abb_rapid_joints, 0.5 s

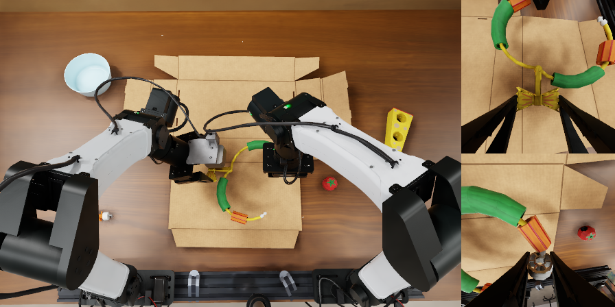R joints 32 105 71 -64 3 35, 245 -99 79, -11 -11 -99, -5 -99 12, 31. L joints -13 101 54 -39 37 78, 262 79 64, -10 -60 -79, -99 7 7, 61. Camera 65 30 788, 30 0 -95, -1 -100 0
T_ROB_R: MoveAbsJ [32.1,105.0,71.0,-64.3,2.8,35.4], vmax, fine, tool0;
T_ROB_R: g_MoveTo 31.3;
T_ROB_L: MoveAbsJ [-12.6,101.3,54.3,-39.0,37.0,77.8], vmax, fine, tool0;
T_ROB_L: g_MoveTo 60.8;

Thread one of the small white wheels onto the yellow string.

T_ROB_R: MoveAbsJ [32.2,104.9,71.2,-62.9,5.5,35.2], vmax, fine, tool0;
T_ROB_R: g_MoveTo 24.7;
T_ROB_L: MoveAbsJ [-12.5,101.3,54.3,-39.0,37.0,77.6], vmax, fine, tool0;
T_ROB_L: g_MoveTo 50.1;
